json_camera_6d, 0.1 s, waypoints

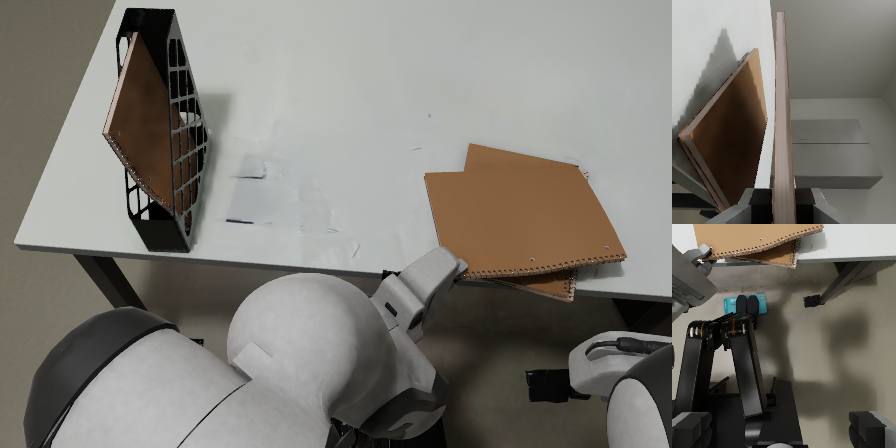R 306 163 566, 0 50 87, 99 12 -7, 77. L 179 72 897, 78 -51 37, 4 -54 -84, 12. Camera 887, 0 -52 -85
{"right": {"position": [0.306, 0.163, 0.566], "rotation": [0.135, -0.859, 0.495, 0.991, 0.117, -0.068], "gripper": 0.077}, "left": {"position": [0.179, 0.072, 0.897], "rotation": [-0.629, -0.668, 0.397, 0.042, -0.540, -0.840], "gripper": 0.012}}

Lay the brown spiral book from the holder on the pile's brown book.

{"right": {"position": [0.306, 0.163, 0.566], "rotation": [0.135, -0.859, 0.495, 0.991, 0.117, -0.068], "gripper": 0.077}, "left": {"position": [0.187, 0.078, 0.931], "rotation": [-0.646, -0.664, 0.378, 0.039, -0.523, -0.852], "gripper": 0.000}}
